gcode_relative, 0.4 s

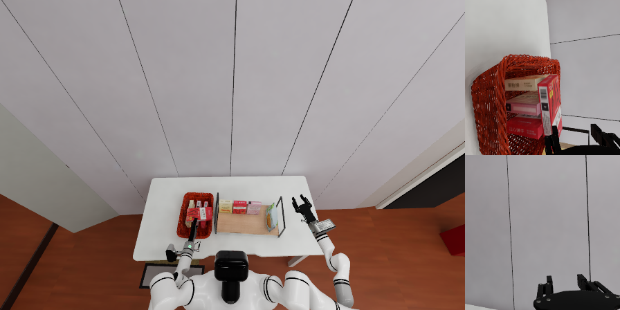R 410 -364 375, 95 32 0, 32 -95 0, 43. L 350 193 165, 92 -8 -37, 37 -3 93, 54. Camera -67 15 1344, 62 -3 -78, -1 -100 3

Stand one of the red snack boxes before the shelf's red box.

T1 G91 G1 X-26.7 Y65.3 Z-3.0 A-3.7 B3.7 C15.9 S41.7
T2 G91 G1 X29.2 Y-4.9 Z-43.6 A0.1 B0.1 C0.1 S54.0
